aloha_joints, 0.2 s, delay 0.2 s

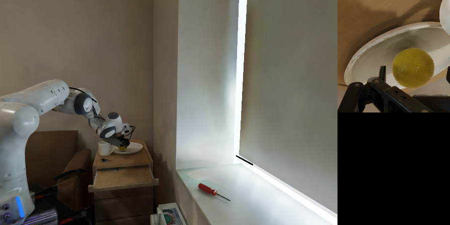R joints 22 70 6 -64 32 172 -23, 801 365 64, 50 39 -77, -30 92 27, 87. Camera -202 -843 539, 79 60 -14, 60 -80 1
[0.379, 1.227, 0.112, -1.117, 0.565, 3.008, -0.409, 0.99]

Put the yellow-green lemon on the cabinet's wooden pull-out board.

[0.403, 1.427, 0.089, -0.825, 0.548, 2.959, -0.384, 0.99]
